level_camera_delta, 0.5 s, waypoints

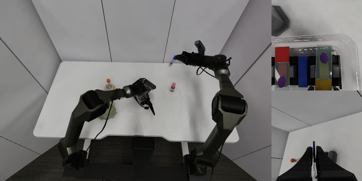R 233 631 643, -67 43 60, 64 75 17, 2. L 42 857 501, 10 96 26, 72 11 -68, 21. Camera 910, 0 83 56, 100 0 0

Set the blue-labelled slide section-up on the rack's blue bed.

R500500500500500500498 L502495497494490490487
